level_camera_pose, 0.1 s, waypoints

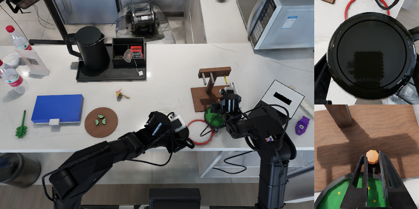R 283 881 495, 1 61 79, 100 5 -6, 15. L 78 784 299, 66 66 36, 46 3 -89, 83. Camera 918, 0 88 48, 100 0 0
R571720374501561579600505494015 L520696325566566536546503411083

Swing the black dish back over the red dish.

R574720373507561579599505487013 L520696325565567536546503411042
